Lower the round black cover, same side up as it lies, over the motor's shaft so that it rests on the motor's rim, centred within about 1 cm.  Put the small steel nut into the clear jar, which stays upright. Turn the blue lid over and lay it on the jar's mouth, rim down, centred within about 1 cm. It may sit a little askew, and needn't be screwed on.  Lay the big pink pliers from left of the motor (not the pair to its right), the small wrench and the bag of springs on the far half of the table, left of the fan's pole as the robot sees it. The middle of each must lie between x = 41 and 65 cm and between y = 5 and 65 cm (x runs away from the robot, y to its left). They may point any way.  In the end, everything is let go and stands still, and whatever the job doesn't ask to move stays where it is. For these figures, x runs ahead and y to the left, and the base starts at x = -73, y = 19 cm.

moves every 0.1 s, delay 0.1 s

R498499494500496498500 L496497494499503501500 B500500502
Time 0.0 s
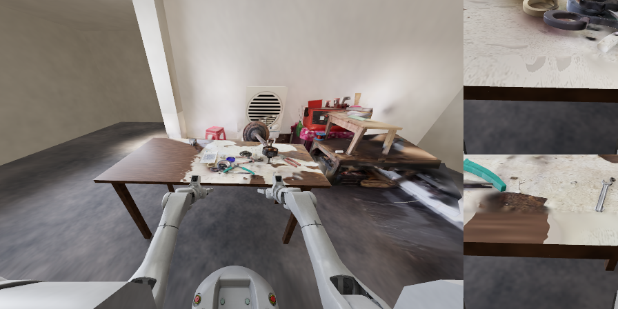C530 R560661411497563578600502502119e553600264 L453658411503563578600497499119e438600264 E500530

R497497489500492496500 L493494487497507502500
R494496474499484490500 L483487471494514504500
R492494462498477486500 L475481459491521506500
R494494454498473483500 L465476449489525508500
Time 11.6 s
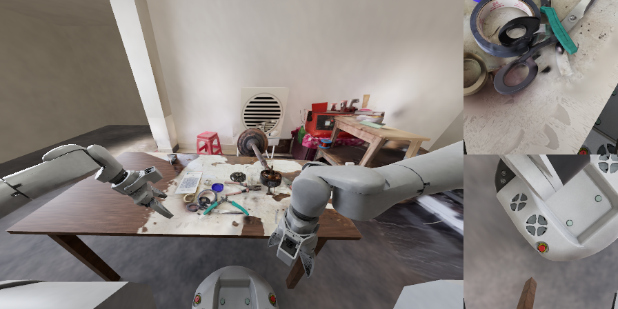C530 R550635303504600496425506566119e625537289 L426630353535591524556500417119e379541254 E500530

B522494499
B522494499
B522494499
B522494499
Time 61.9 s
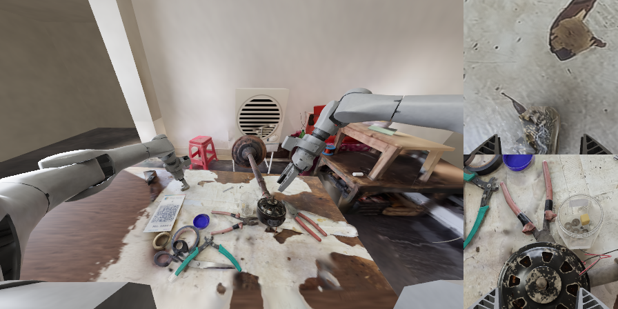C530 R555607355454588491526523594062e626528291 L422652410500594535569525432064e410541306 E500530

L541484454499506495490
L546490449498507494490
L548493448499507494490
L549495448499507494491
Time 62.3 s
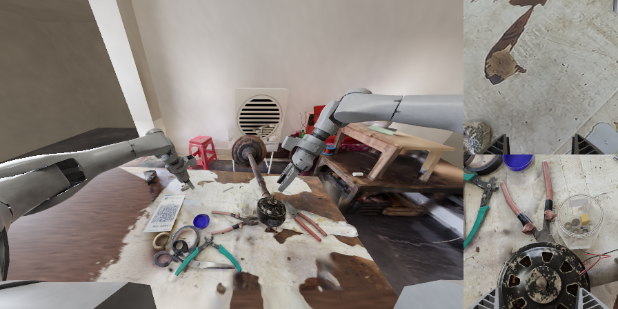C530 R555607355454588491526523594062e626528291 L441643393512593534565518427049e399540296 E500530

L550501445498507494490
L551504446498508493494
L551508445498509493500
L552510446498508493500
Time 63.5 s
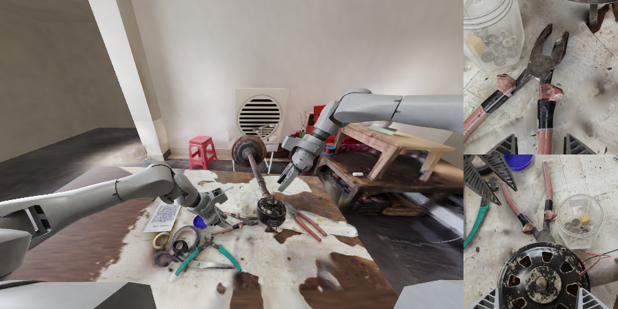C530 R555607355454588491526523594062e626528291 L496653341546586522544500410037e392554282 E500530

L502507501
L502502501
L502500501
L502500501
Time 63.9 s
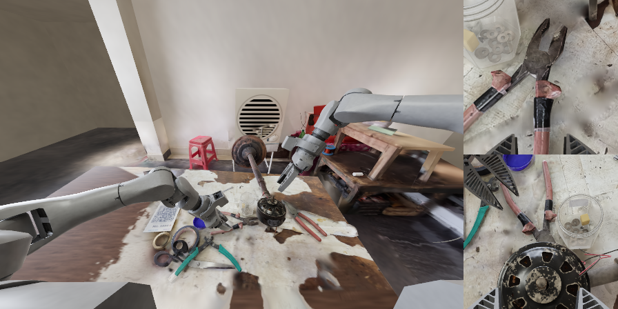C530 R555607355454588491526523594062e626528291 L497655341546586522544499410037e393556282 E500530

L502500501
L502499501
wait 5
L500506500
L500512501500501500500
L500522499
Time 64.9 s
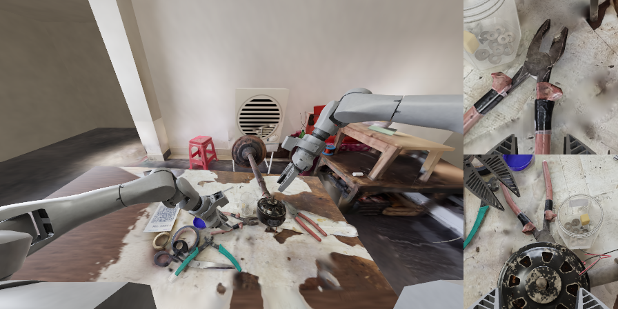C530 R555607355454588491526523594062e626528291 L497656341546586522543500410037e393556282 E500530

L500527500500501500500
L501521499
L501513499
L500506499500500499463
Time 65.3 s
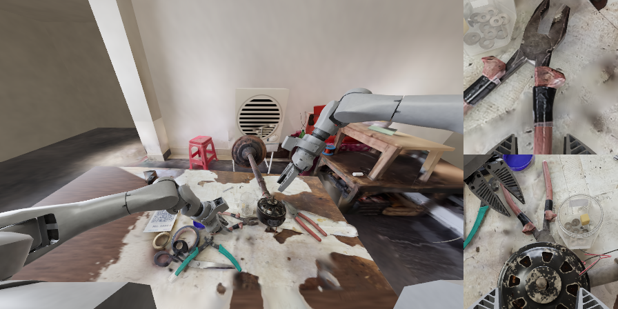C530 R555607355454588491526523594062e626528291 L497665341547586521542500409037e395559282 E500530

L500503499499500500463
L499501500500500500484
L498501499500500500484
L498501499500500501484
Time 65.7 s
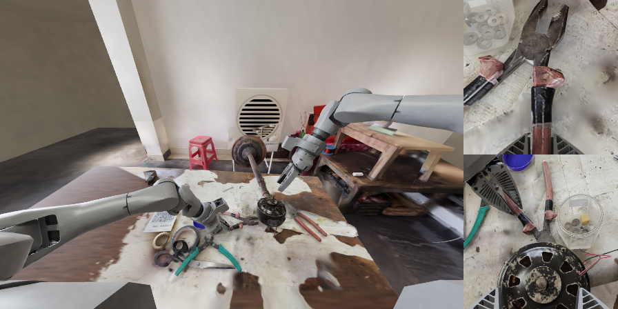C530 R555607355454588491526523594062e626528291 L498666341547585521542499409016e395560282 E500530

L498501499
L498501499
L498501499
hold
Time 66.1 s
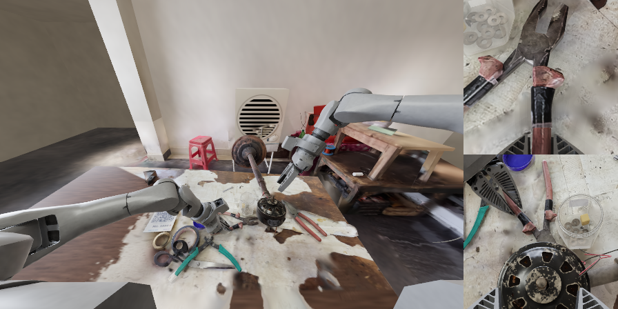C530 R555607355454588491526523594062e626528291 L498666341547586521542500409016e395559282 E500530

hold
L497493499
L496485498
L486473500
L477466500501499499490
L455476502501496499490
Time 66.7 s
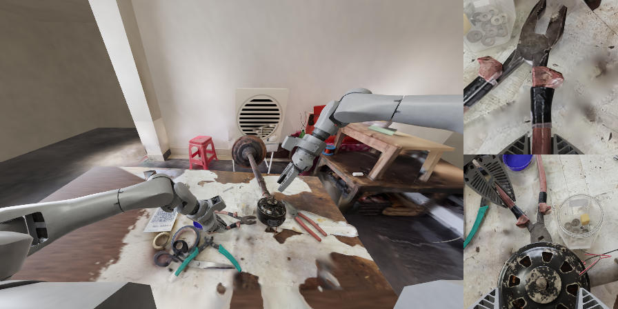C530 R555607355454588491526523594062e626528291 L493660340546586521542499409016e392554279 E500530

L441487504501494499490
L444495518501491501490
L457496531501489501490
L478495553502485500490e505515506
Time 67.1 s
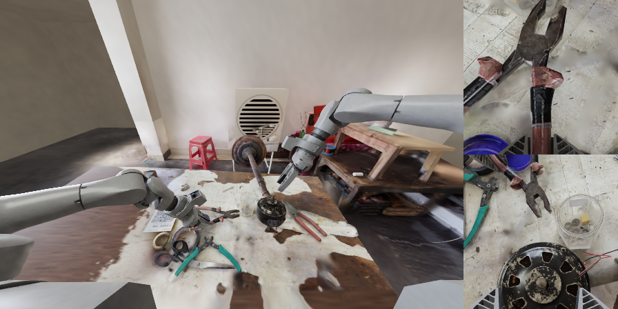C530 R555607355454588491526523594062e626528291 L472655343543587525551500414016e385543271 E500530

L492495570502482500490e514533521
L504503567500482499490
L508499571501482499490
L508492579503482499490
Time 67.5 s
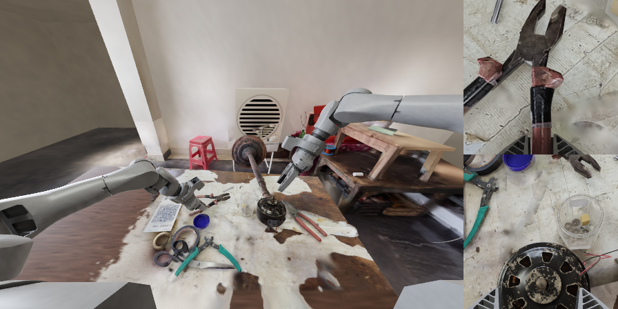C530 R555607355454588491526523594062e626528291 L465656369533587536571502430016e391552278 E500530

L509493576502483499490
L509495564502486499490
L509497553502488499490
L507511533502493499490
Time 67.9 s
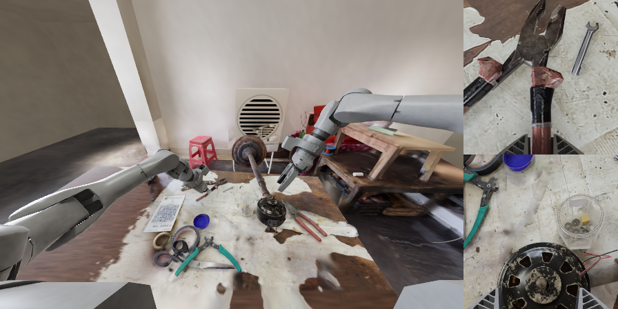C530 R555607355454588491526523594062e626528291 L465656393524587544584504446016e402560292 E500530

L506523516502498499490
L505521507
L504514505
L504504505501499499517
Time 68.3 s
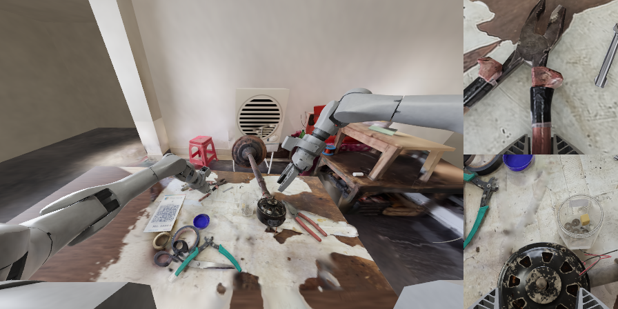C530 R555607355454588491526523594062e626528291 L465665401520587546587505452016e409563297 E500530

L504499503501500499517
L503498502501500499515
L503498502
L502498503
